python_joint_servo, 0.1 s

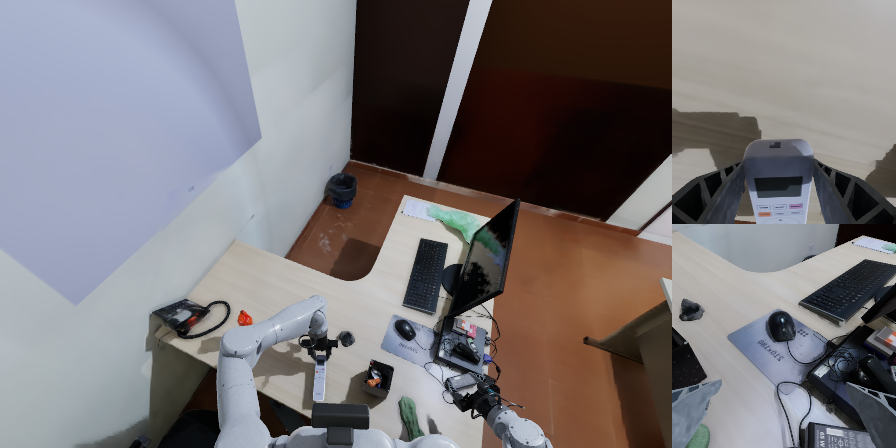R joints 6 50 -32 -120 51 6 34, 254 -400 218, 77 30 -56, 37 -93 1, 82. L joints 18 -66 13 -69 -177 48 74, 353 75 59, -37 -5 -93, -3 -100 6, 40. Camera -58 8 1298, 68 2 -73, 3 -100 0
right.servo_j([0.096, 0.878, -0.562, -2.102, 0.896, 0.097, 0.589])
right.gripper.move(0.082)
left.servo_j([0.315, -1.156, 0.219, -1.209, -3.093, 0.831, 1.287])
left.gripper.move(0.040)

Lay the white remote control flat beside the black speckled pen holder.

left.servo_j([0.346, -1.191, 0.221, -1.146, -3.083, 0.833, 1.285])
left.gripper.move(0.000)
